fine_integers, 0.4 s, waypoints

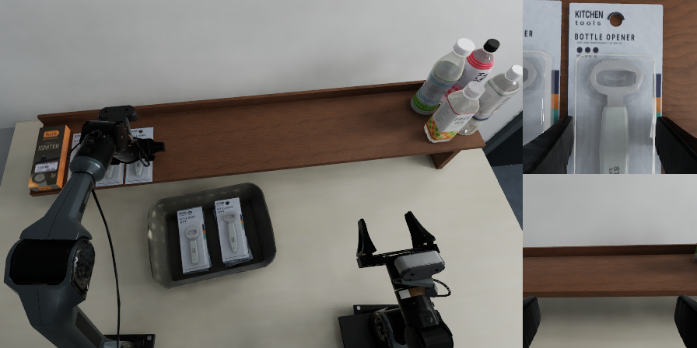R 190 -290 242, 100 6 0, 6 -100 -3, 100. L 461 258 155, 37 0 -93, 2 -100 0, 57. Camera -3 9 902, 45 -7 -89, -11 -99 2
19030,-28966,24168,-21718,-334,-21808,9980,46113,25833,15548,30851,295,5898,5747

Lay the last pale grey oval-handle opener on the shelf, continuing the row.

19033,-28970,24180,-21721,-342,-21817,9980,43901,24070,19548,30878,313,6011,6674
